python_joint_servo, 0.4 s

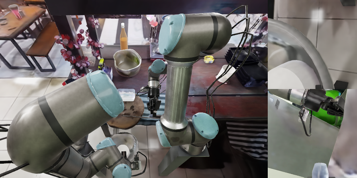R joints 97 -66 125 -82 -81 69, 149 -135 132, -92 5 -39, 38 39 -84, 20. L joints -53 -59 149 -163 -79 -238, -71 41 -35, 35 3 -94, -93 -6 -35, 3. Camera -265 -13 901, 63 0 -78, -1 -100 0
right.servo_j([1.684, -1.160, 2.184, -1.425, -1.412, 1.212])
right.gripper.move(0.020)
left.servo_j([-0.918, -1.030, 2.609, -2.843, -1.372, -4.157])
left.gripper.move(0.003)

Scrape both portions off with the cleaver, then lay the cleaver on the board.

right.servo_j([1.353, -1.208, 2.187, -1.411, -1.662, 1.114])
right.gripper.move(0.000)
left.servo_j([-0.945, -1.432, 2.509, -2.336, -1.374, -4.186])
left.gripper.move(0.000)
